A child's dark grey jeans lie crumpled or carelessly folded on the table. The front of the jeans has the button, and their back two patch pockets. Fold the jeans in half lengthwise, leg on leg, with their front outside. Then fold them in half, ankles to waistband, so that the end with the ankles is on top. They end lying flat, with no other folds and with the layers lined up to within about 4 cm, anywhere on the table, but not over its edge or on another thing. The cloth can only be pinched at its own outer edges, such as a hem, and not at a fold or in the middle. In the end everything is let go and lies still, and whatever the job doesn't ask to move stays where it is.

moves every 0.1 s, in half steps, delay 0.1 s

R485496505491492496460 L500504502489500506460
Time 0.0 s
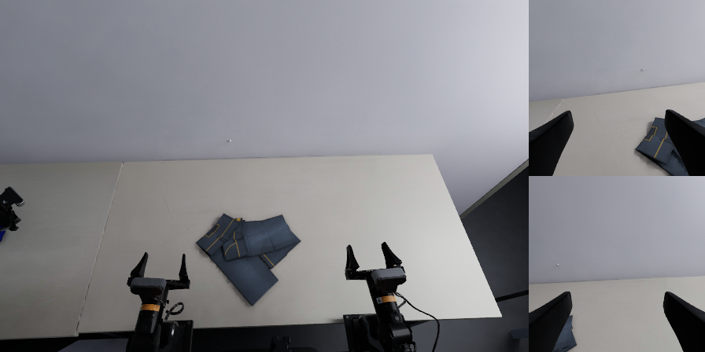C557 R575712327489500599599510511100 L430717321502507600600509498100

R470490512482484491460 L499508506476502513460
R451484519473474487460 L502512510463504519460
R437480524468468482464 L506514511455508523463
R426484526463462476477 L512516512449516524476
R416488530462460472492 L519518513446520524491
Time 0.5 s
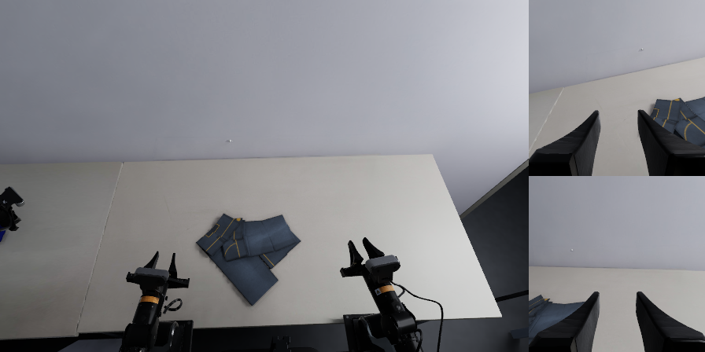C557 R565709330473520594596507527031 L431719323503532595597520490032

R406496530462456470500 L527520513443528523500
R400502531462454469500 L531520515443534523500
R393512526463452466500 L539518515446542518500
R386518523463450466500 L548514516449548512500
R381528514464452468500 L554510518452550505500
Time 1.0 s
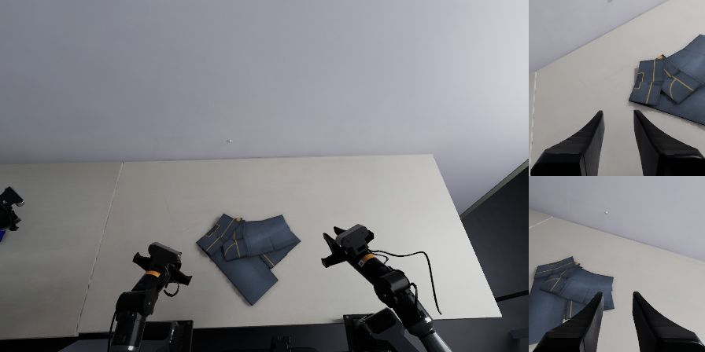C557 R546709336455549574585499552031 L436723326512564576589526463031

R382532510465452468500 L554508518456552502500
R386540501470454469500 L552506519463550499500
R393544496474456468500 L552506519467550496500
R402548490476460472500 L550504517472546493500
R412544486479464475500 L546502516476542490500
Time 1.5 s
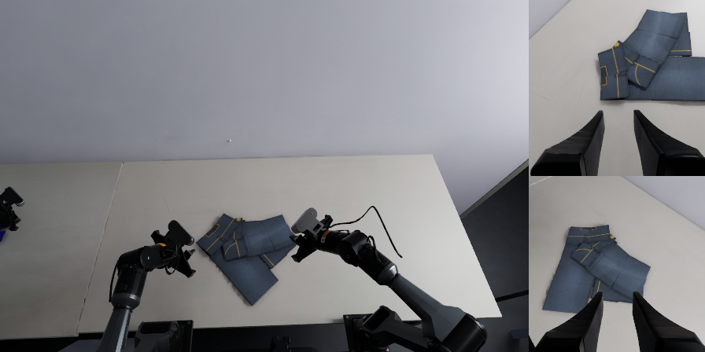C557 R522718337449575543564499577031 L446724330532582546569513429031

R428540485484470481500 L539500513482534489500
R440536485486474482500 L533500512484530489500
R464520491492482489500 L521498506490518492500
R481508495497490494500 L513498502495510495500
R491502498 L508500499497504496500
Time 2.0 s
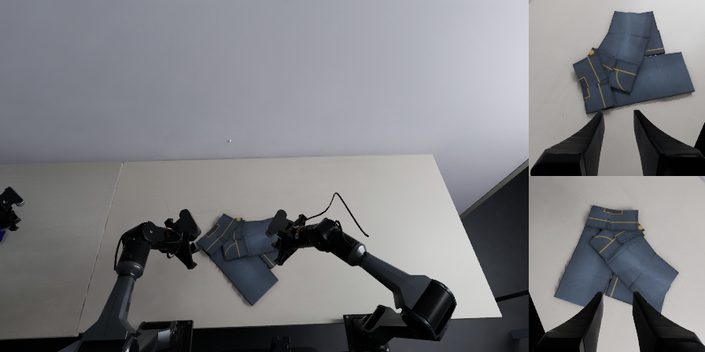C557 R510725335453584526549500587031 L451725333544585529554502416031

R493500497 L506500501
R494500499 L506498501
R496500501 L506498501
L504498499
hold
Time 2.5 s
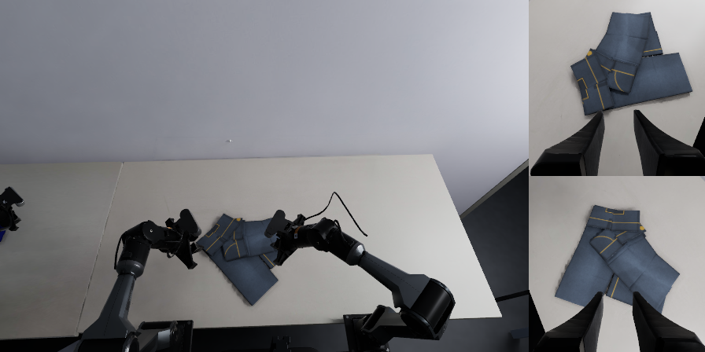C557 R510725335453585526548500588031 L452725333545585528553500415031

hold
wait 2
R508492500500502502500 L501504504498498502500
R519482503503504504500 L503510506494498503500
R544458508508508511500 L506520511492492510500
R569438511511512516500 L507530515487490517500
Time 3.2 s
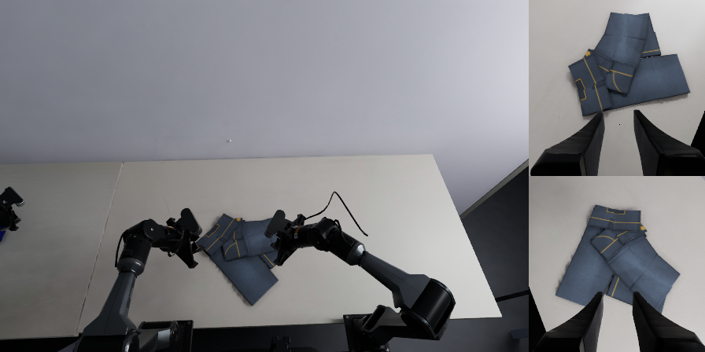C557 R511723335452583527548500588031 L453726333545586525553497415031

R594418515516516519500 L508540523484484523500
R609410516516518521500 L507544529483480528500
R611400516519520525500 L508556533481478530500
R607396515519520525500 L510564533480478532500
R592388513522520529530 L511582537478478535500
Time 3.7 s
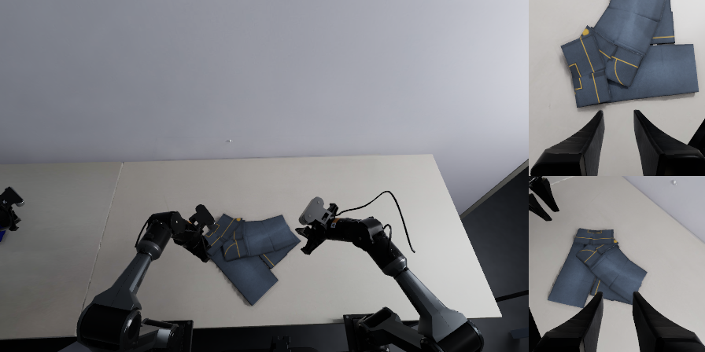C557 R530705340444572542559498581031 L456735336528595515562494422031

R582376515524520530530 L513596538478476537500
R566378514524520528516 L513598536480478534500
R555386512521518527500 L513592534483480530500
R540416507516514519500 L509566527490486522500
R527440503513510514500 L506544521495490515500
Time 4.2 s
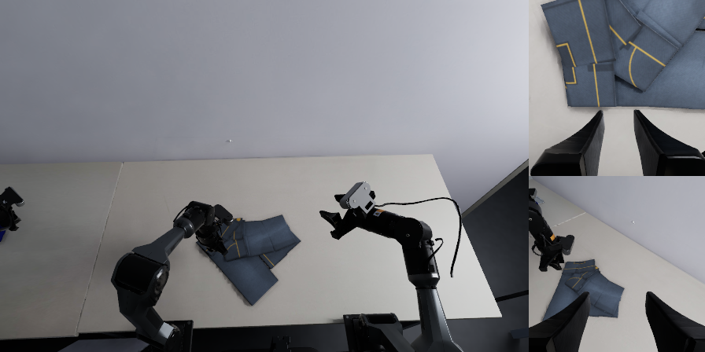C557 R545682344440554559570500571060 L458755342504600499574496433031

R514468499507504507500 L503520516500496508500
R507482497505502503500 L502508512
R503490495 L501500508
R503494495 L501500506505502503500
R504494497 L499500504505502503500
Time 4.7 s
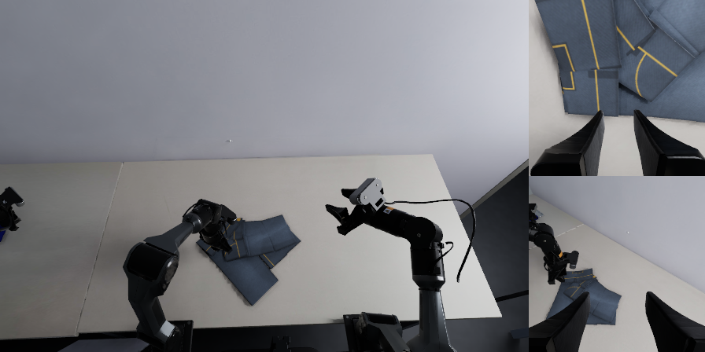C557 R547677345439549562572501570060 L459759344501600496576497436031

R504494497 L499500506
R502494498 L499500504
R502496498
hold
hold
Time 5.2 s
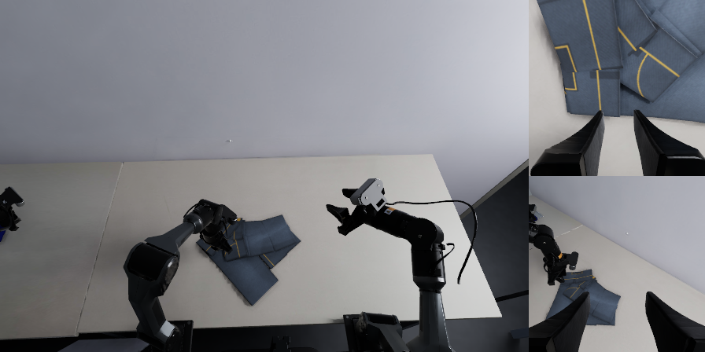C557 R548677344439548563572500569060 L459759344499600497576499435031

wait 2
L500506498
L498510498
L498510498
L497514496
L497518496
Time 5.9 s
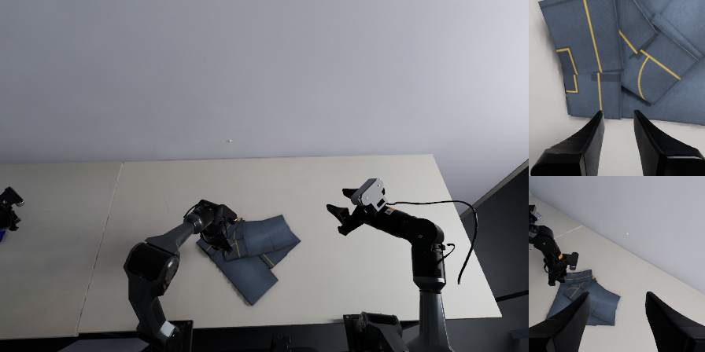C557 R548677344439548563572500569060 L459760345499600499576500435031

L495516497
L495518497
L495520497
L495516497
L495516497
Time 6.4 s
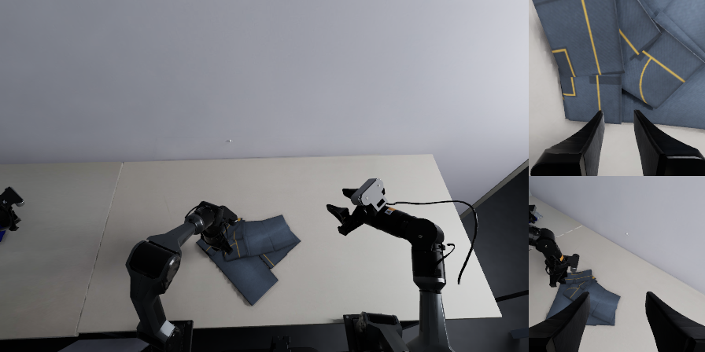C557 R548677344439548563572500569060 L459762345499600499576500435031

L493518497
L493516497
L493518497
L493518497
L493516497
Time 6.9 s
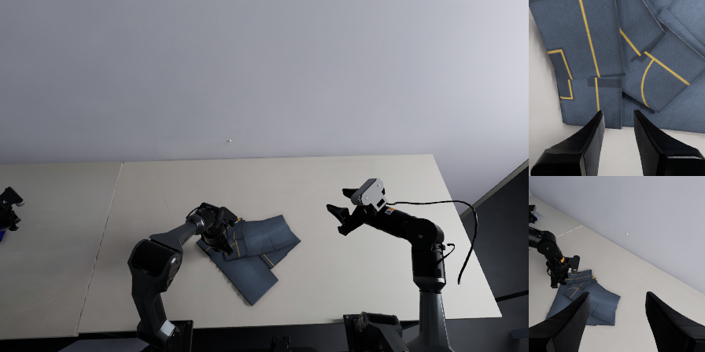C557 R548677344439548563572500569060 L459765345499600499576500435031

L491516498
L491518498
L493522495
L493524495
L493524495
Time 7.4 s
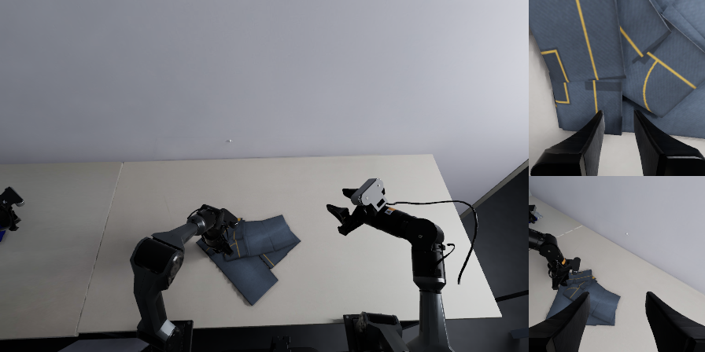C557 R548677344439548563572500569060 L459768345499600499576500435031

L493522497
L493522497
L493522497
L493524495
L493528493
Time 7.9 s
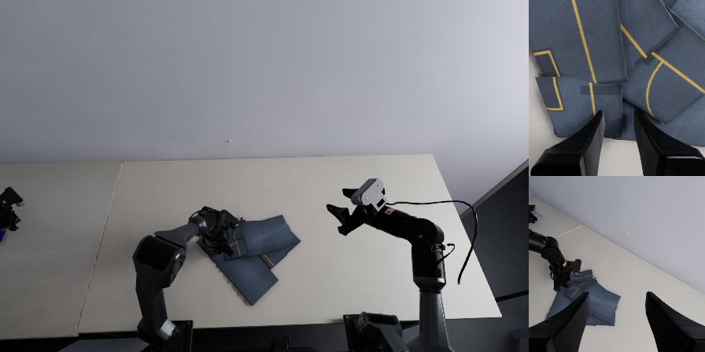C557 R548677344439548563572500569060 L460771345500600500576500435031

L490518492
L500500500500500500500
hold
hold
hold
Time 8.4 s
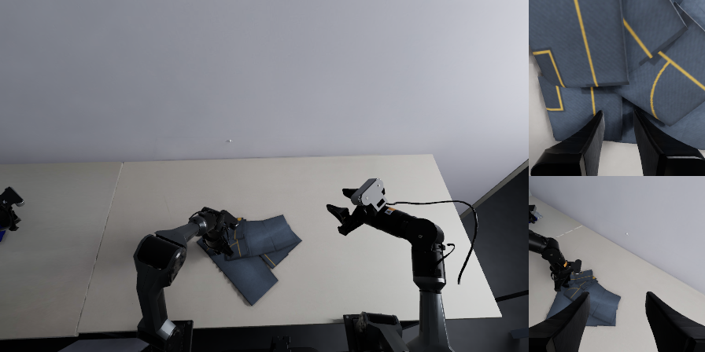C557 R548677344439548563572500569060 L460771346500600500576500435031

hold
hold
L500502498500500500469
L500502498500500500469
L501502496498500500484
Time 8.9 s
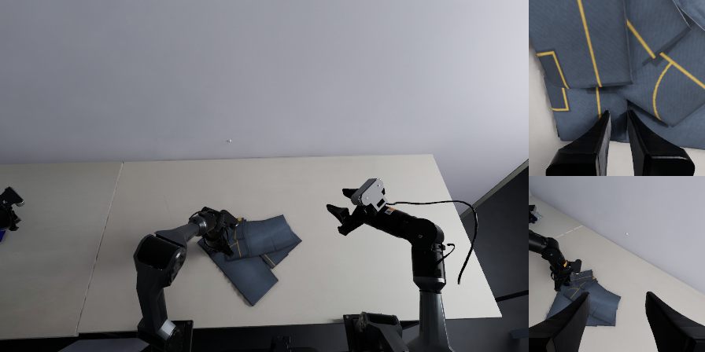C557 R548677344439548563572500569060 L459771346499600501575501434012

L498502498498498500489
L500502498498498500489
L498502498498500500489
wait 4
L500492502
L503484504
L503460507494502503490
L504438511493504503490
L505416515496508509490
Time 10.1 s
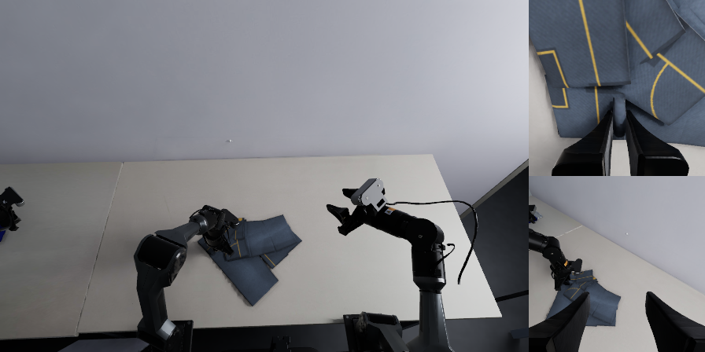C557 R548677344439548563572500569060 L460768347498600498575500434012

L505404517498510513490
L508398521510518521490
L507398525522524529490
L505404528538532538490
L504406532549536542490
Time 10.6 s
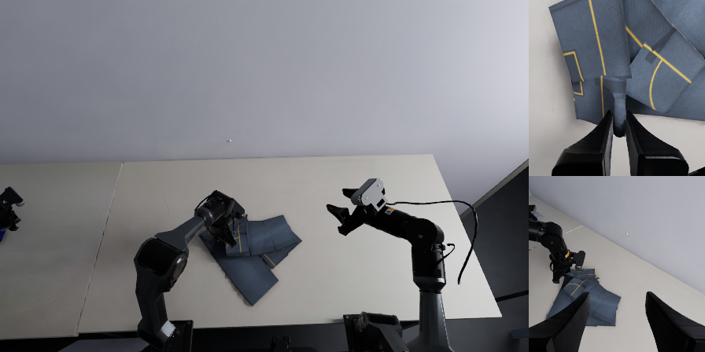C557 R548677344439548563572500569060 L462753351486599502567511426012

L505408536555538545490
L503408536557538546490
L502410534556538549490
L502408534556538549490
L505402538554542547490
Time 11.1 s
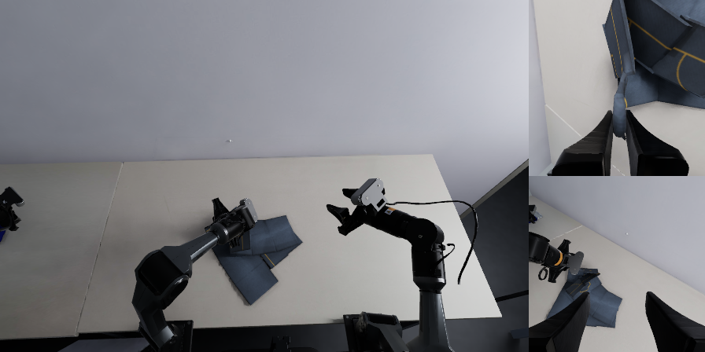C557 R548677344439548563572500569060 L464739357463583542533554423012

L508396541554544547490
L513386546550546550490
L515380550546548550490
L516374554542546553490
L516370554541544557490
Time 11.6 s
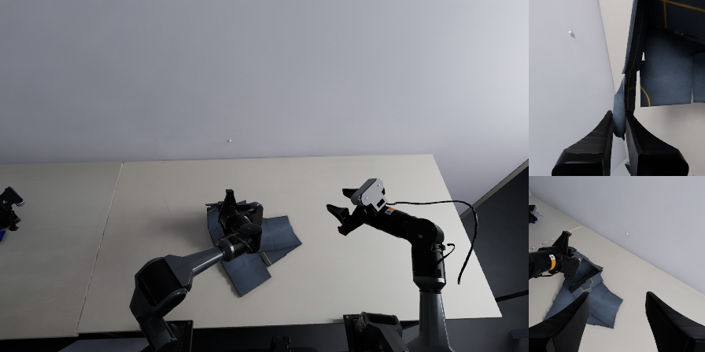C557 R548677344439548563572500569060 L467722367460551576486579440012

L518366552533538555490
L519360549526532550490
L517348550513524538490
L517338550506520529490
L517334548498514523490
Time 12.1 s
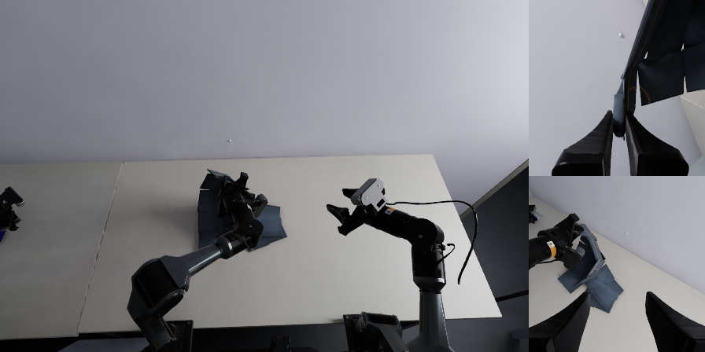C557 R548677344439548563572500569060 L472699378469527591446574460012

L514340542493512520490
L511352537495510515490
L511368535499510514490
L506380529504508509490
L503386526507508507490
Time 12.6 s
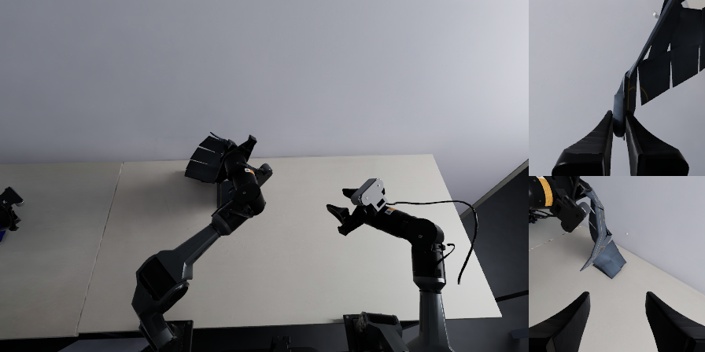C557 R548677344439548563572500569060 L477670389475526593435566463012

L502398520509506502490
L499406514511506502490
L498426509508504500490
L494444503506502501490
L491462498
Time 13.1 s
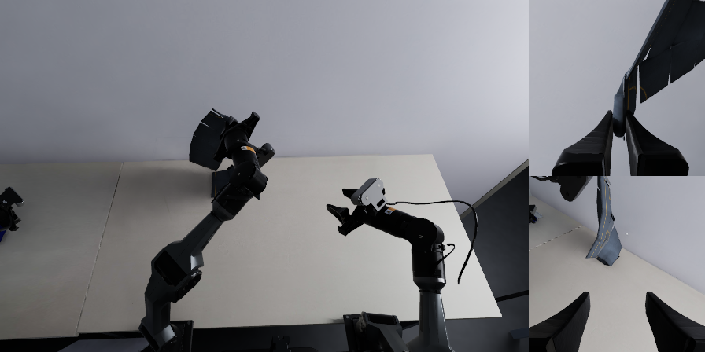C557 R548677344439548563572500569060 L479655394478522595432566469012

L491474496
L491478494
L488478492
L488478492506500497490
L488476492506500497490
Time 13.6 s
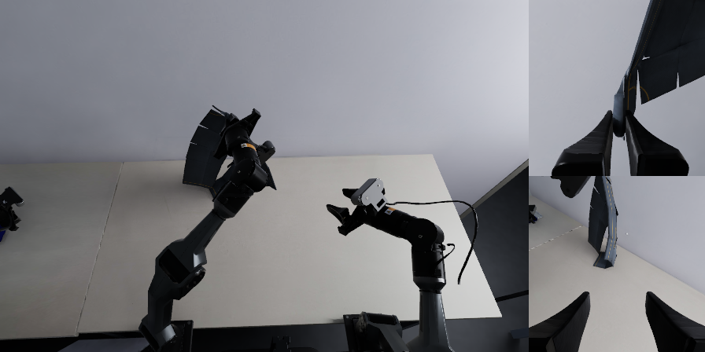C557 R548677344439548563572500569060 L479654395479523595431566469012

L490478492
L493480493
L495484495
L497490496
L500494500
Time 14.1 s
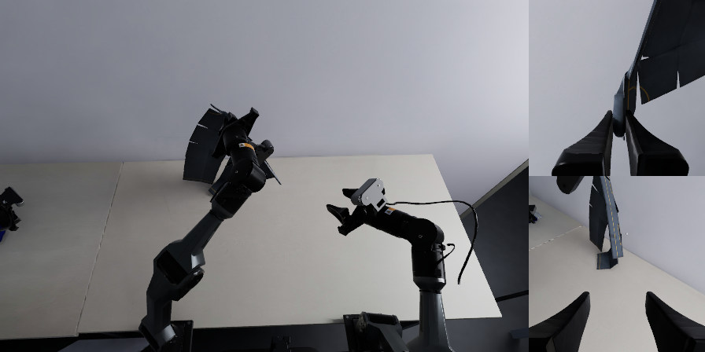C557 R548677344439548563572500569060 L478651394479522595432567470012

hold
hold
hold
hold
hold
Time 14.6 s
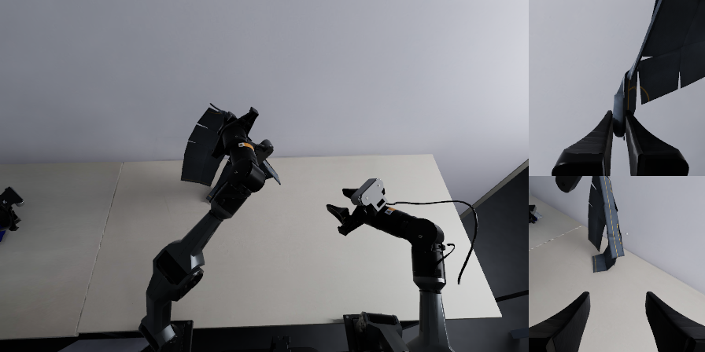C557 R548677344439548563572500569060 L478651394479521596432567470012

hold
hold
hold
hold
hold
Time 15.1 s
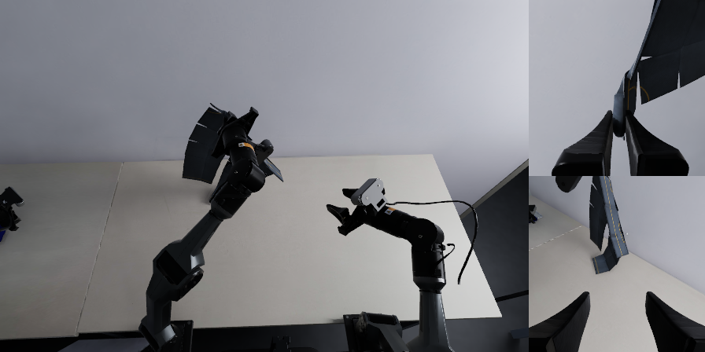C557 R548677344439548563572500569060 L478651394479521596432567470012

hold
hold
hold
hold
hold
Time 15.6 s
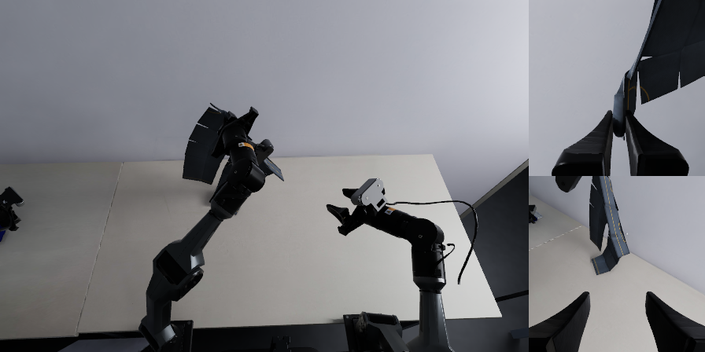C557 R548677344439548563572500569060 L478651394479521596432567470012

hold
hold
hold
hold
hold
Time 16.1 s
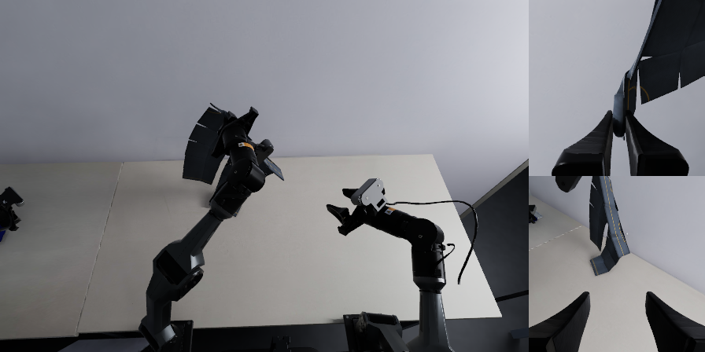C557 R548677344439548563572500569060 L478651394479521596432567470012

hold
hold
hold
hold
hold
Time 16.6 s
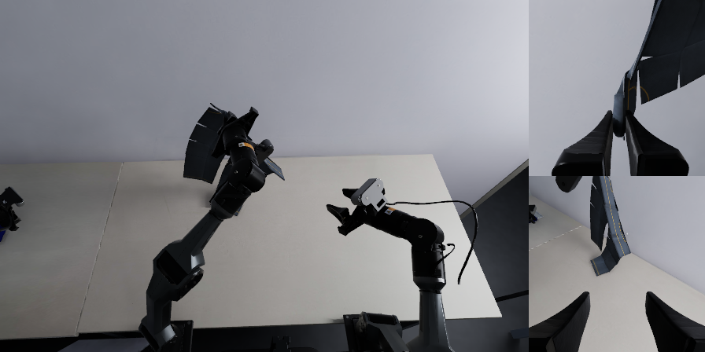C557 R548677344439548563572500569060 L478651394479521596432567470012

hold
hold
hold
hold
hold
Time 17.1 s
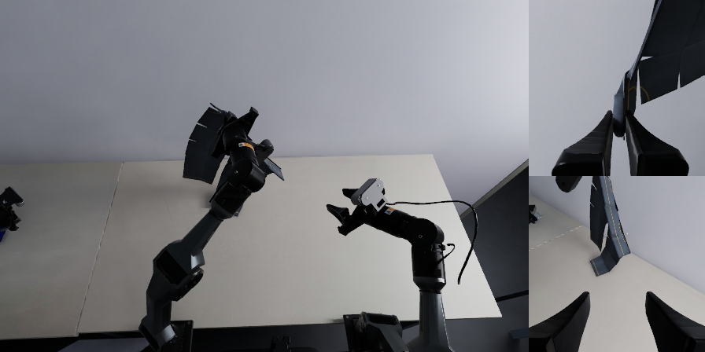C557 R548677344439548563572500569060 L478651394479521596432567470012

hold
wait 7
R503514504495502497500
R503526507490506492500
R512558520478514480500
R519586535470520469500
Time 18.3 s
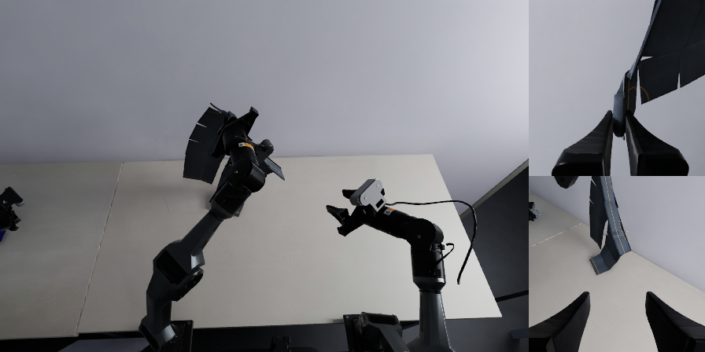C557 R548678344441551562573500569060 L478651394479521596432567470012

R523604557471530455500
R522614573473534444500
R504590589495536438500
R486566598513532437500
R447524597539520448500
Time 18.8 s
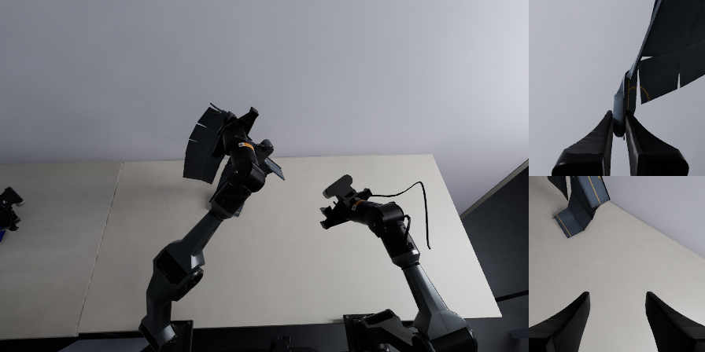C557 R549700354475578557582485556060 L478651394479521596432567470012

R416494593553510456500
R383470573560494471500
R366458556562484482500
R368456535553478492500
R375460519546478497500
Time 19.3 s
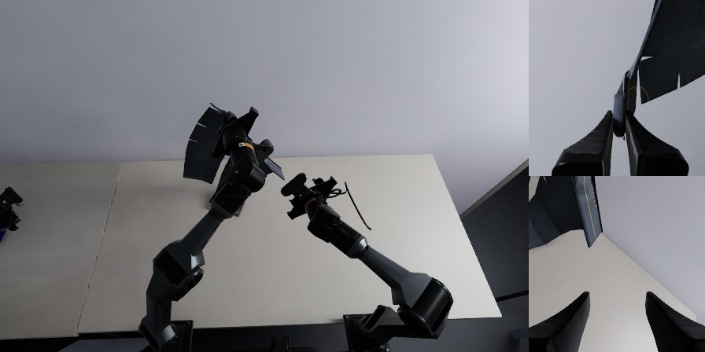C557 R528699369494556583573446542060 L478651394479521596432567470012

R406470509532482498500
R432478507522486500500
R460486503514490499500
R474492503508494500500
R482494501504496499500
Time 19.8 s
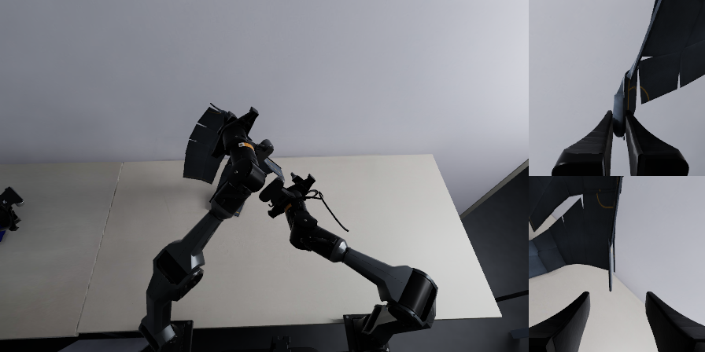C557 R517695370488544589570440539060 L478651394479521596432567470012

R484498501
R486498501
R486500501
R488500500
R492498501
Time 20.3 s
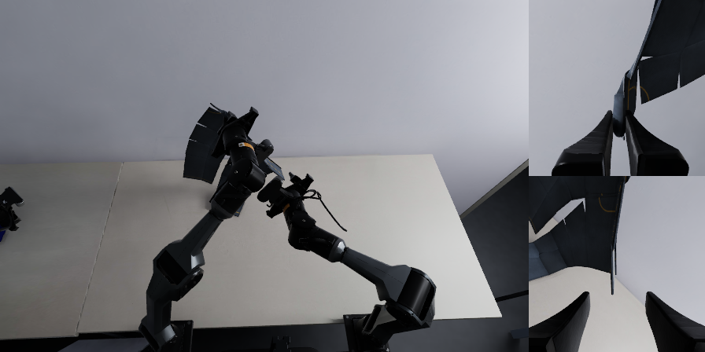C557 R515695370487544589570440540060 L478651394479521596432567470012

R496498501
hold
hold
hold
hold
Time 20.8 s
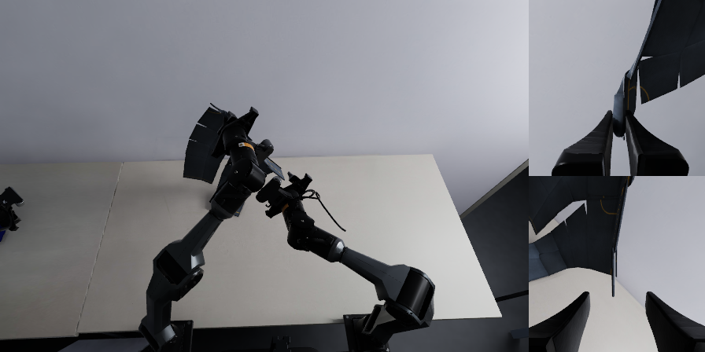C557 R515695370487543589569439540060 L478651394479521596432567470012

R498504509
R495510517
R493516530
R497520537
R500520543
R499520541
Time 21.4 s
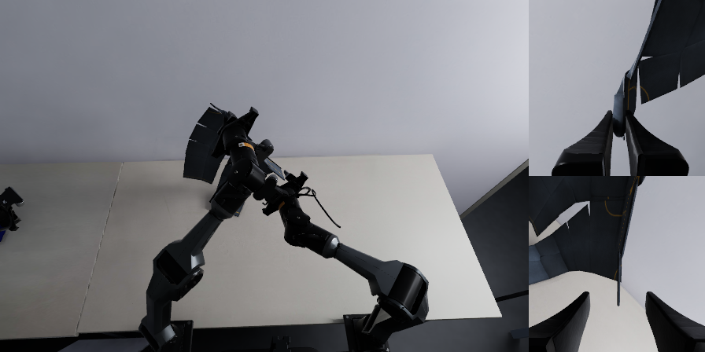C557 R512698374485543589568439541060 L478651394479521596432567470012

R502514530
R503510526
R504508524
R504508524
R504510522
